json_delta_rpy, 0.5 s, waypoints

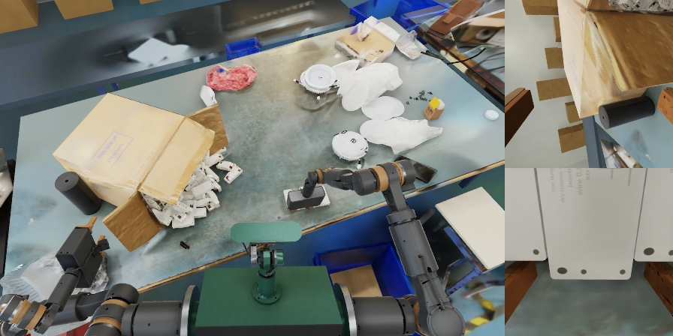R 479 -176 21, 7 2 -100, 17 -99 -1, 63. L 250 497 368, 94 0 -35, -35 1 -94, 72. Camera -121 19 1216, 57 1 -82, -1 -100 -2

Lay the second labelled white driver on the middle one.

{"right": {"position": {"x": 14.0, "y": 2.5, "z": 0.0}, "grip": 0.88}, "left": {"position": {"x": -0.1, "y": 0.2, "z": -0.2}, "rotation": {"roll": 0.0, "pitch": 0.1, "yaw": -0.1}}}
